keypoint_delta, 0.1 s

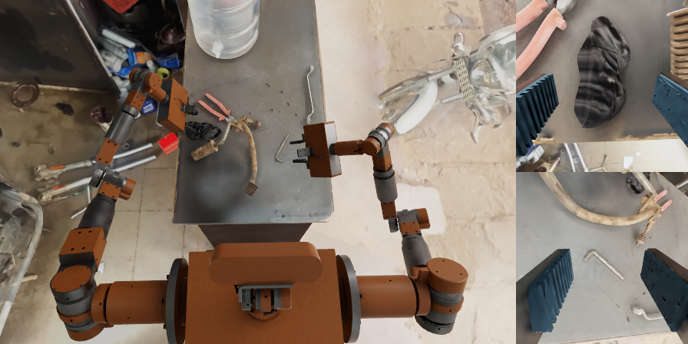R 134 1062 461, -56 77 29, -17 -45 88, 50. L -225 1161 620, 43 90 -3, -1 -3 -100, 70. Camera 1246, 1 94 35, 100 -1 0

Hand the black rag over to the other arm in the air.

R500500500499498504501502496 L496499498497503505501498505
